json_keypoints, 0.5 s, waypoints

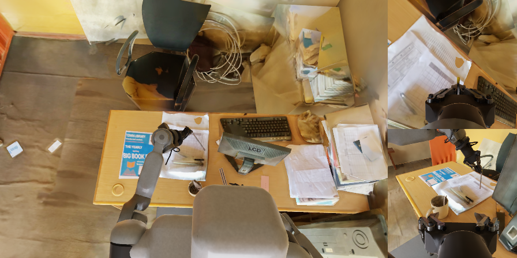R 247 -98 152, 50 66 -56, 79 -61 -1, 89. L 556 64 103, 47 -39 -79, 41 -69 59, 6. Camera 13 33 1465, 38 1 -93, 4 -100 0
{"right": {"points": [187.1, -177.4, 219.5, 203.6, -65.1, 152.3, 290.2, -131.8, 151.0]}, "left": {"points": [499.4, 111.3, 197.9, 561.4, 55.3, 110.8, 550.7, 73.3, 95.5]}}

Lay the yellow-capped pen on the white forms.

{"right": {"points": [193.3, -128.6, 189.6, 195.7, -14.7, 123.2, 290.5, -69.3, 123.0]}, "left": {"points": [567.1, 159.4, 162.7, 612.4, 105.2, 65.1, 600.9, 117.9, 54.8]}}
